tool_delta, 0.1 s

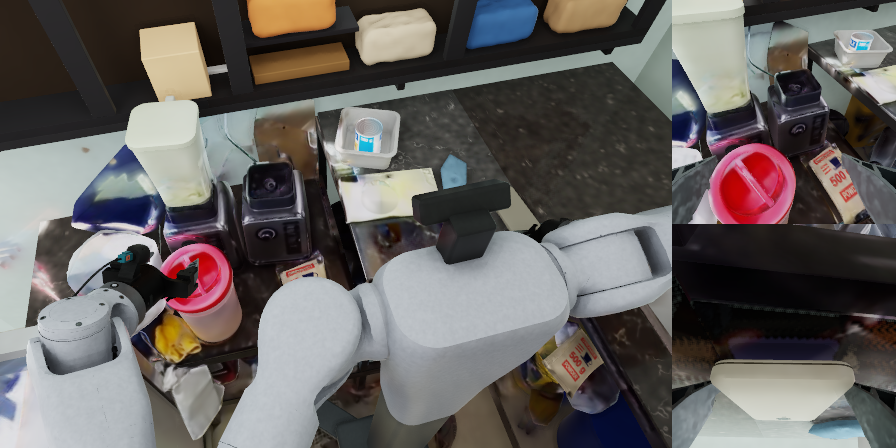R 459 909 632, -21 73 66, -95 0 -30, 76. L -287 698 415, 13 56 82, 99 1 -16, 83. Camera 1168, 0 81 58, 100 0 0

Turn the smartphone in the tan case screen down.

R504499501500501501507
